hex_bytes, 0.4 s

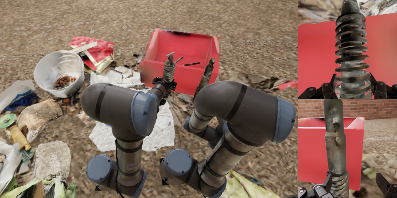R 363 784 576, 2 34 94, 100 2 -3, 88. L 108 771 668, 37 41 83, -91 1 40, 64. Camera 982, -1 83 56, 100 2 0

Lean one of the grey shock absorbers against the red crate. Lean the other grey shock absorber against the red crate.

8008008008008008000077F87598208147E9814B86
